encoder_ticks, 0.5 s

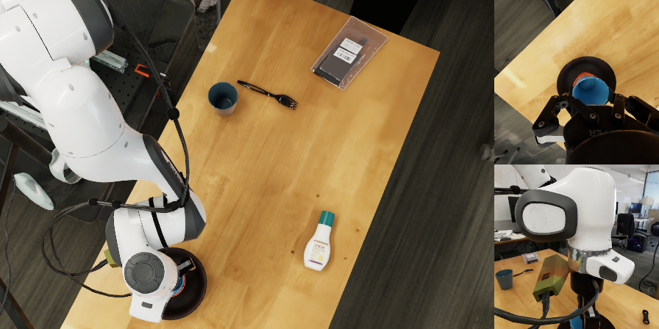R joints -14 29 -19 -125 17 150 -12, 455 -309 105, -3 1 -100, 57 82 -1, 76. Camera 648 -285 1420, -11 22 -97, 90 44 0
1886,2380,1836,631,2238,3757,1917,76

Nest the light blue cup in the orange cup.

1870,2393,1850,632,2256,3784,1898,88
